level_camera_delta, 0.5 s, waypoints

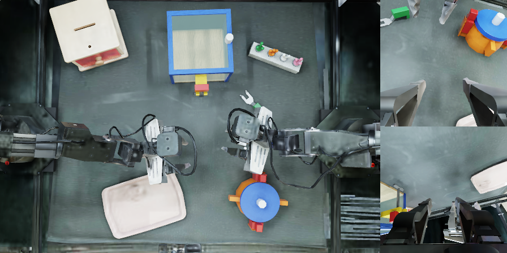R 98 745 1, -70 72 3, -23 -18 -96, 37. L -10 763 -35, 77 64 -7, 8 -21 -97, 49. Camera 870, 0 100 5, 100 0 0

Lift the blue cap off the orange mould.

R629509411489502490500 L594482398525539523500
